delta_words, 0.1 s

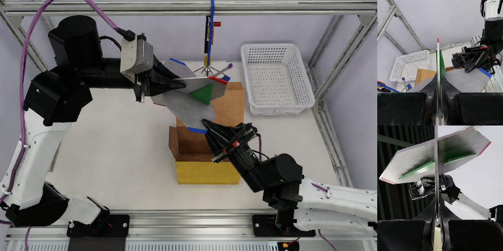R 35 508 310, -60 -36 71, -62 77 -13, 3. L -18 419 355, 100 9 4, 1 30 -95, 3. Camera 954, -1 86 51, 100 1 0

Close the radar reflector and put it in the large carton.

R left 2 up 8 near 5 tipnear 1 ccw 4 tipleft 1 close 3 L left 3 up 6 near 14 tipaway 9 cw 7 tipleft 1 close 3
